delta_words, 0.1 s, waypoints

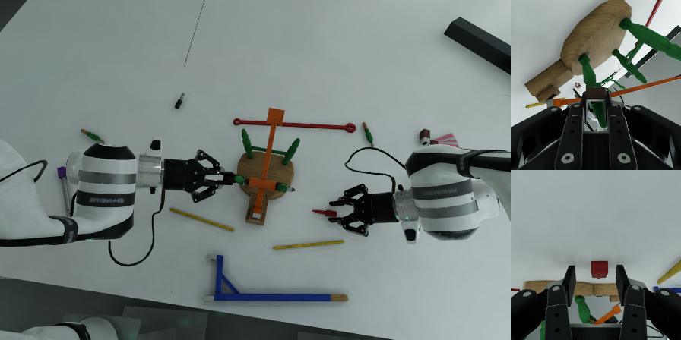R 225 740 243, -75 65 13, -18 -1 -98, 45. L -65 652 305, 91 39 12, 16 -62 77, 22. Camera 756, 1 89 45, 100 -1 0

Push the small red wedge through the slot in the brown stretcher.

R left 1 up 3 near 3 tipaway 0 open 1 L right 0 tipaway 0 close 22
